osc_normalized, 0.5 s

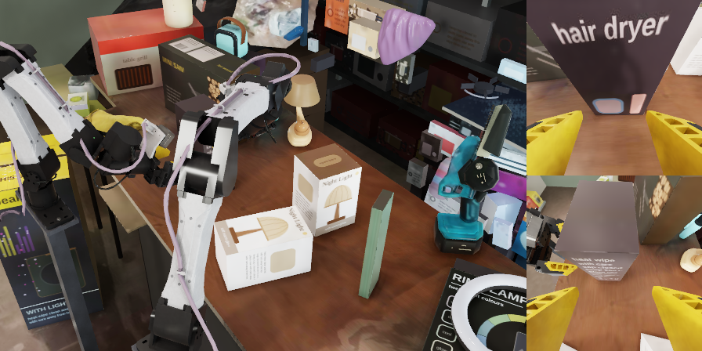R 392 31 205, 3 72 -69, 100 -1 3, 93. L 285 145 110, 93 -1 -38, -4 -100 -7, 81. Camera -256 -856 884, 52 62 -59, 77 -64 0

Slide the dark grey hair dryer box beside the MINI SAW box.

[0.061, -0.048, 0.059, 0.019, -0.062, -0.040, -1.00, 0.050, -0.053, -0.167, 0.108, -0.046, 0.033, -0.71]
